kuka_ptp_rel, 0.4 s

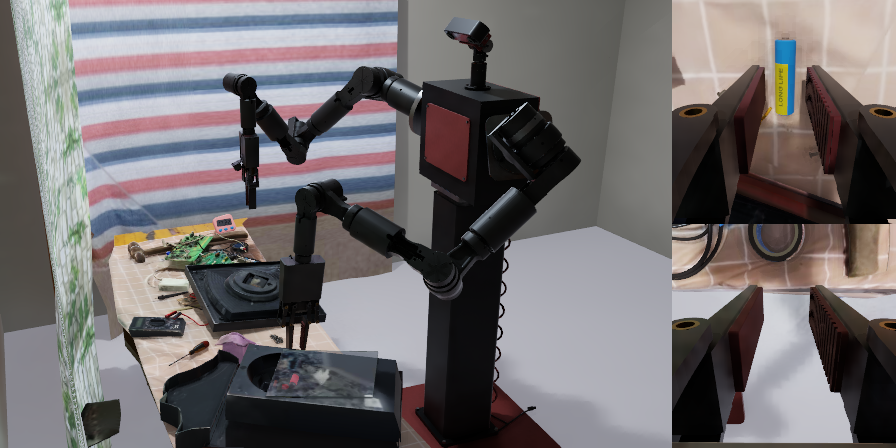R joints -70 58 124 -110 48 141 19, 447 -438 152, 1 0 -100, -2 -100 0, 28. L joints 38 82 -63 -77 -38 103 32, 509 232 19, 8 -5 -100, -100 -4 -7, 25. Camera 936 1676 867, -32 -88 -34, -94 34 0

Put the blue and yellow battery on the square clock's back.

R: PTP_REL {A1 -0.80, A2 -3.13, A3 -2.13, A4 0.50, A5 5.03, A6 -2.14, A7 3.88}
L: PTP_REL {A1 0.39, A2 0.12, A3 0.17, A4 0.18, A5 0.24, A6 -0.52, A7 0.07}
L: GRIP(24.5)
